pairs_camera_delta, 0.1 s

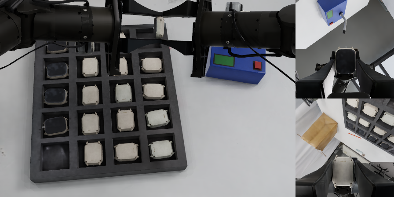R 29 -126 605, -87 -12 47, -4 98 18, 38. L 8 -124 590, 92 -4 40, 3 -98 -18, 37. Camera 724, 5 -41 -91

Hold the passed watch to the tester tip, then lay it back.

R: grip=-10 | L: position x=+0 y=+0 z=+0 grip=-11
